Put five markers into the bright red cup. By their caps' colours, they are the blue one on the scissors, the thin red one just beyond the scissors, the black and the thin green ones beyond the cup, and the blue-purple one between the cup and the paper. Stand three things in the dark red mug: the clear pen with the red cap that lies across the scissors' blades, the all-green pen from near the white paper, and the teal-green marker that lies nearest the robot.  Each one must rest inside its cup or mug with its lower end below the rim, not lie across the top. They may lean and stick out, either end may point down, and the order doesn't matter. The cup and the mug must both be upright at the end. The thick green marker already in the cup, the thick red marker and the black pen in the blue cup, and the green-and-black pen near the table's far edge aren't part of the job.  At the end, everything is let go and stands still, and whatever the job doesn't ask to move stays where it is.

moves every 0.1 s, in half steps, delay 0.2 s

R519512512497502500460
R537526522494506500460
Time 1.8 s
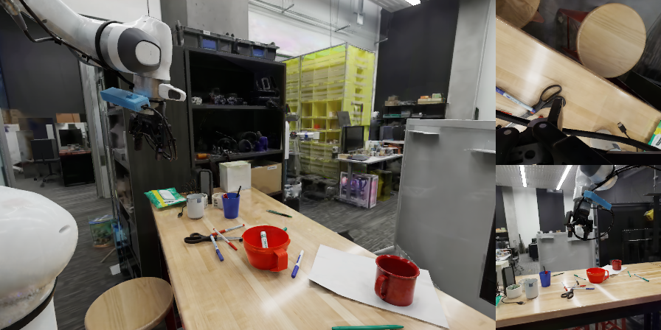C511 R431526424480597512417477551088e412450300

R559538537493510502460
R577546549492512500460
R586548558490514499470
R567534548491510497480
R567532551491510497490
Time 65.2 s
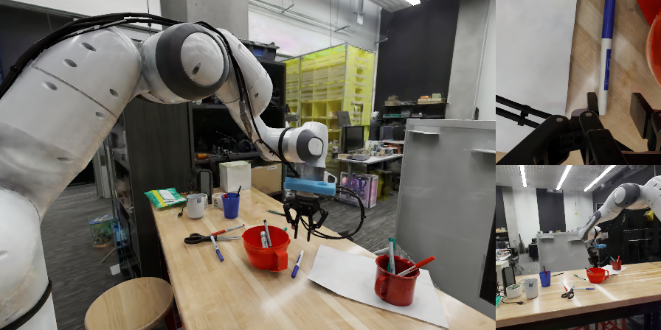C511 R543591421486596477407495536035e471478360

R511506488479508496500
R512504484479506496500
R512504481479506496500
R511506483480506495500
R512508484480506495500
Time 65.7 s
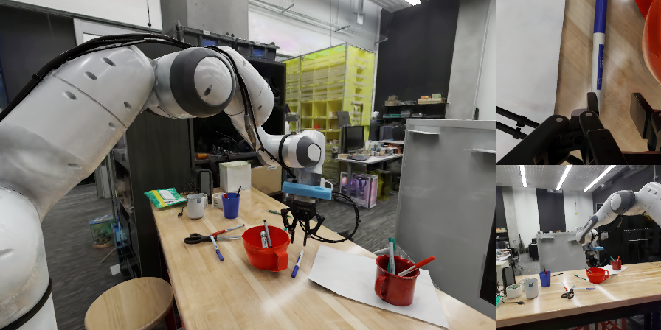C511 R541595423483594471407494536035e473484365

R510508484479506493500
R511502483480506495500
R512496481481506493500
R515490481483506492500
R515486481484506490500
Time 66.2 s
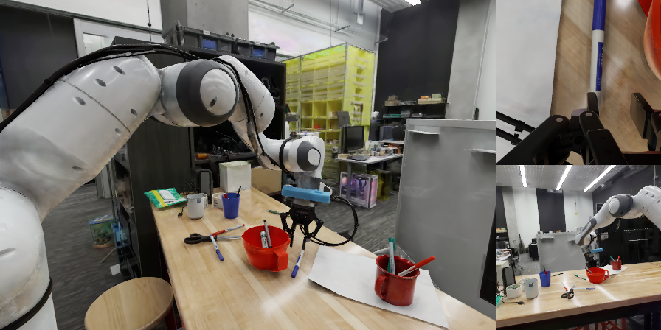C511 R541599423481593468407494536035e475488367

R514486480486506492500
R512486479486506492500
R510488484487504493500
R507494490493504496500
R503498497
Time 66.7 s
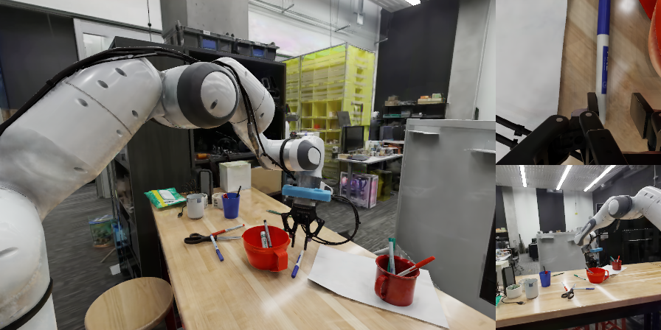C511 R542598422483592464407498538035e475489367

hold
hold
hold
hold
hold
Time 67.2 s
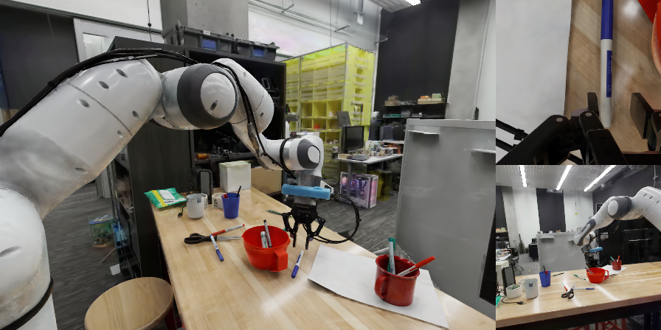C511 R543597421484591462408500539035e474489368

hold
R499506499
R499510496
R500516494
R501520493
R501522493
R503522494
R503524497
R504524499
R504524501
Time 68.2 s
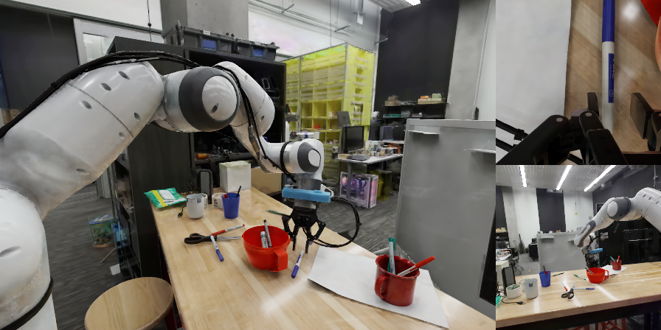C511 R542600420483590461408500539035e475490369

R506524503
R506524503
R506522503
R507522504
R507522504
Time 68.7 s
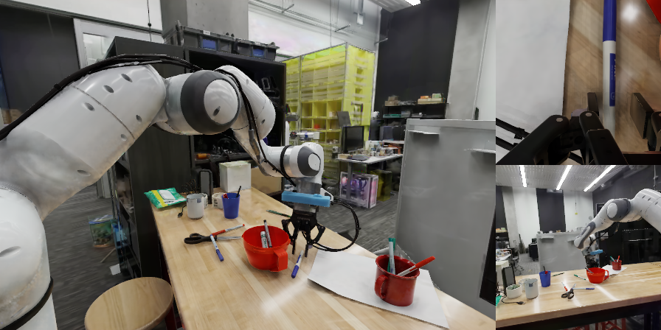C511 R542603420482590460408499539035e475492369

R507522504
R509522503
R509524503
R509528503
R509532503
R500500500500500500500
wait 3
R500500500500500500466
R500500500500500500466
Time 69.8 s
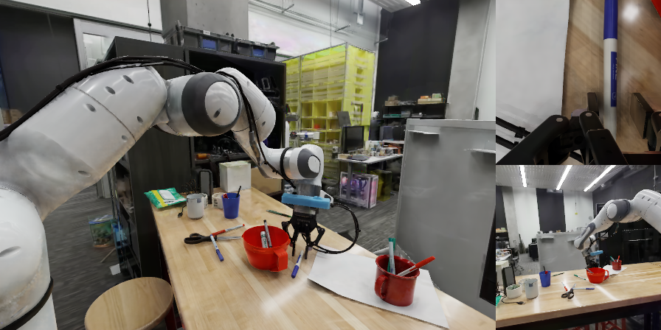C511 R542604420482590460408499539035e475492369

R500500500500500500470
R499502499500500500480
R499502499500500500490
R497500500500500500490
R503478497507498498490
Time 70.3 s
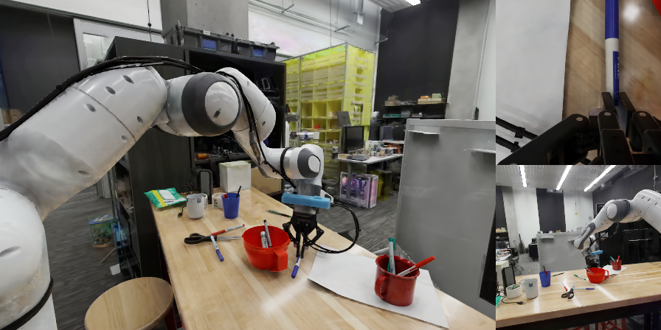C511 R542604420483590460408500539010e475492369

R507454496513498498490
R511412491525494494490
R514376488539490491490
R500354489549486489490
R481344488554484490490
R455352492555482489490
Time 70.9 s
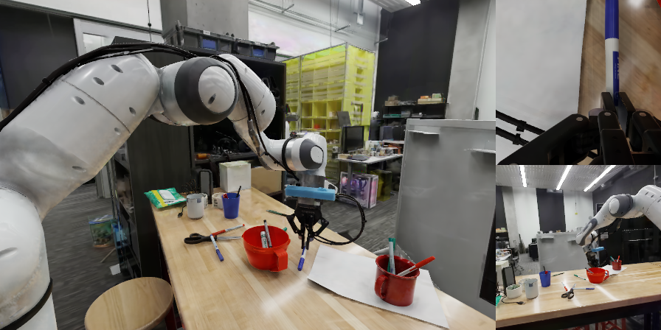C511 R547594420487594468407500538010e473485365

R438364498555482486490
R421380507553482485490
R411392512552482483490
R401402516552482483490
R394410518553482482490
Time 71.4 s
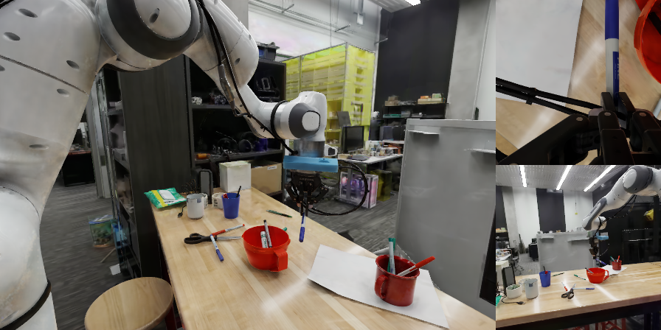C511 R544569423497600497405498530010e461464349

R393426516549484483490
R396442513545486485490
R410456507538488487490
R418482504534490488490
R428500500531490488490
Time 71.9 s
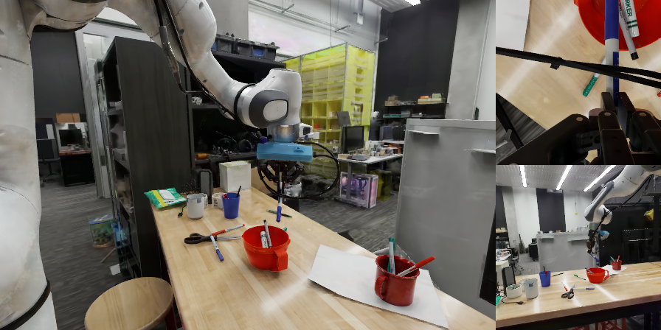C511 R527554431502596526402497520010e444452337

R438512498527492490490
R449514495524494490490
R459510494520496491490
R476502491514496491490
R486502486513498490490
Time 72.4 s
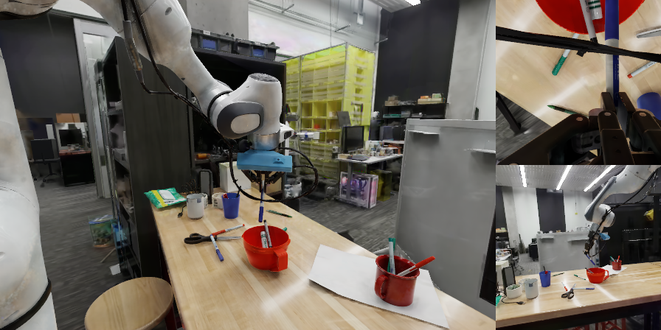C511 R514555435502591542401496515010e436450332

R495504485511498488490
R497508483510498490490
R497510483510498490490
R498510484510500490490
R500512483510500490490
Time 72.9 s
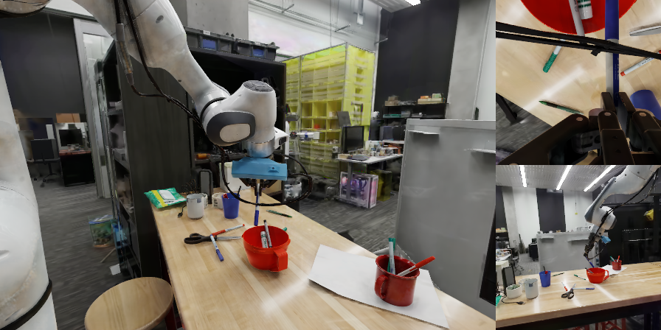C511 R511558435502589546401496513010e435449332

R501508484507500490490
R504504484504500490490
R505500486504500490490
R507496487504500490490
R507496487503500491490
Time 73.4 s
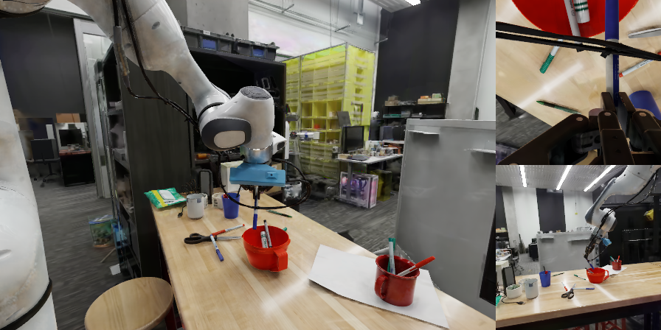C511 R510560434503587549401496512010e435449332

R507496487503502491490
R504496487503502494490
R501496490
R498494493
R499494496
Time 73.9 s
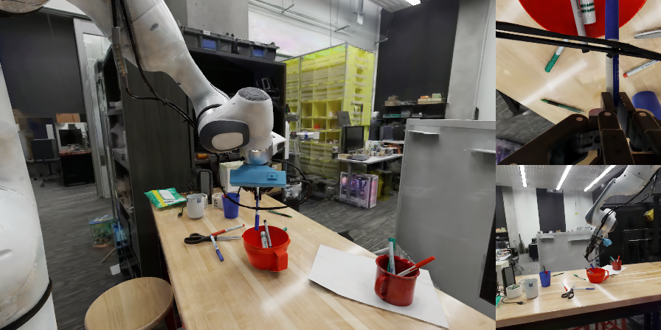C511 R511560433505587550401499513010e434449332

R499496499
hold
hold
hold
hold
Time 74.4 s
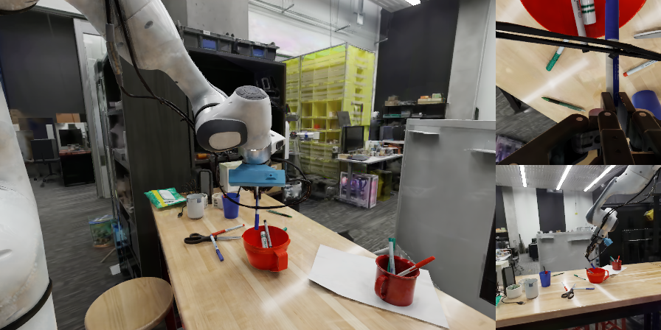C511 R511559432506586550401500513010e433449331

hold
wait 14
R503524497
R504552493
R503574486
R505588480
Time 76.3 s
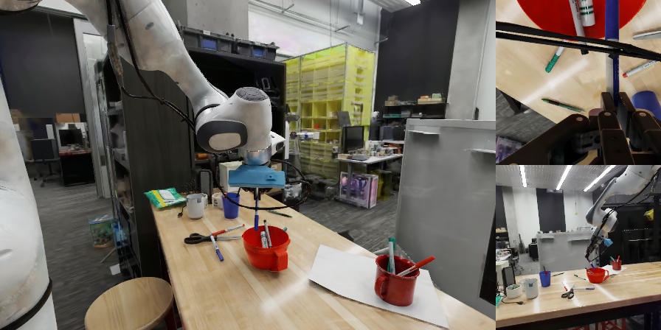C511 R510561432505586550401499513010e434449332

R504582479
R502568480498498493490
R504546484498498493490
R501530487498498493490
R501516490500498494490
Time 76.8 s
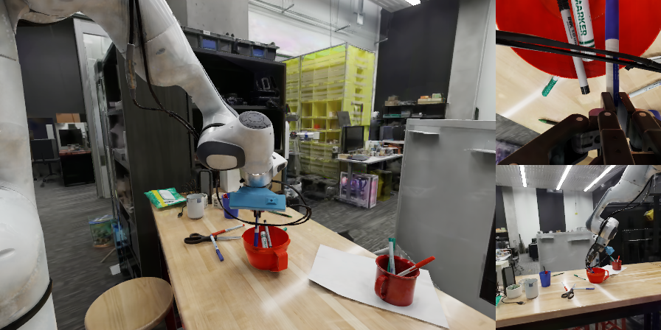C511 R510574430504586551401497513010e439451337

R501510493
R503506491500498494524
R503506491497498494524
R504504493497500494523
R503502494497500494514
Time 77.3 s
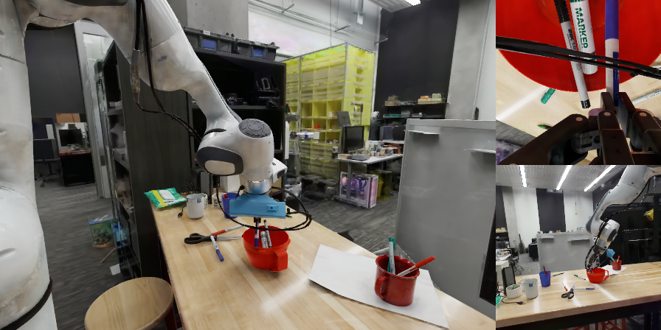C511 R510578429504586551401497513016e441452338

R504478493493504496500
R507456493486508497500
R520444511477514500500
R517448514480514500500
R523448531477518503500
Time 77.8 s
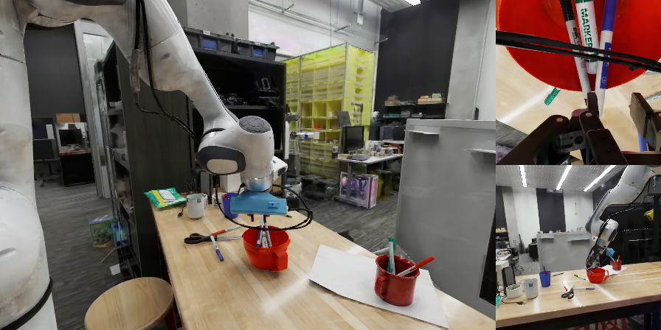C511 R512576429506588547401499514035e441452338

R517464522482516507500
R530486535473520510500
R541510547469524512500
R538520542473522510500
R542538551471524510500
